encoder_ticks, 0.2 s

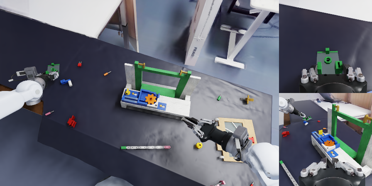R joints 15 11 -63 107 65 -9 -39, 469 -160 194, 37 78 -50, 90 -43 0, 15. L joints -11 -14 78 -79 -111 0 -26, 576 625 27, 69 34 -64, 45 -90 0, 64. Camera 198 -45 898, 42 14 -90, 31 -95 0
2216,2171,1334,3266,2784,1941,1609,15,1920,1884,2939,1146,785,2045,1750,64

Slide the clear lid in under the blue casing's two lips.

2216,2171,1334,3266,2784,1941,1609,15,1920,1884,2939,1146,785,2045,1750,52
